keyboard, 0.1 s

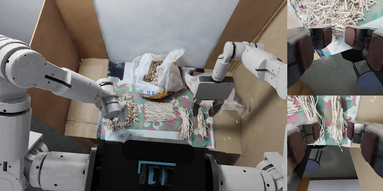R 333 1134 361, 3 97 -23, 100 -4 -6, 70. L -129 1172 334, -1 100 0, 89 1 -47, 32. Camera 1266, 2 93 38, 100 -2 0

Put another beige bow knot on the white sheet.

R> x1 L> d10 r4 s5 e3 l1 x1
